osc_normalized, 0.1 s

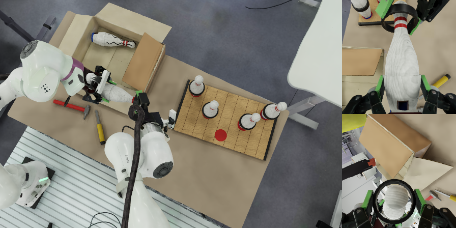R 518 43 223, 56 62 -55, -64 -10 -76, 72. L 497 157 216, 6 -55 -84, -99 -12 0, 65. Camera 372 -188 1262, 15 9 -99, 44 -90 -1

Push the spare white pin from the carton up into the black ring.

[0.000, 0.000, 0.000, 0.000, 0.000, 0.000, 0.24, 0.006, -0.078, 0.004, 0.000, 0.000, 0.000, 0.41]
